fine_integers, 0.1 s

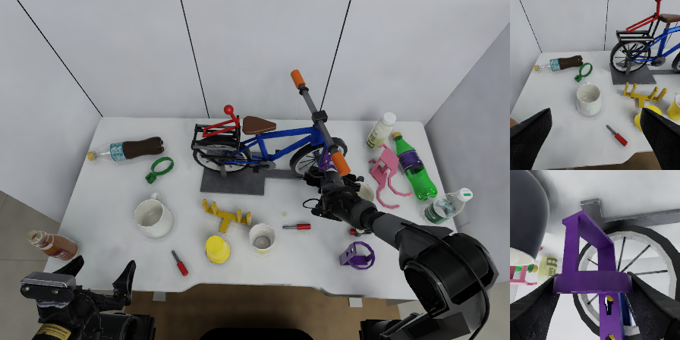R 400 -199 118, 69 -15 -71, 22 98 0, 72. L 108 297 270, 87 -7 -48, -7 -100 1, 100. Camera 1 -6 850, 49 2 -87, 3 -100 -1
40046,-19927,11761,2652,23417,-1035,7184,10830,29717,27029,26668,-832,15708,9980

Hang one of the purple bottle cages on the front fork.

40039,-19927,11371,2662,23492,-1088,5826,10832,29715,27031,26666,-832,15708,9980
